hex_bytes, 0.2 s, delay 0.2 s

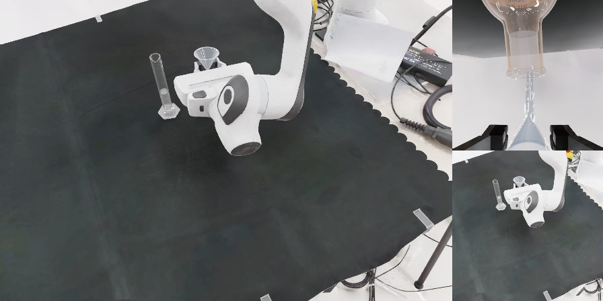R -74 605 727, -33 -7 94, -94 -7 -33, 35. Camera 748, -3 80 59, 100 4 0

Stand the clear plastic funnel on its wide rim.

7E77498117B383143094F
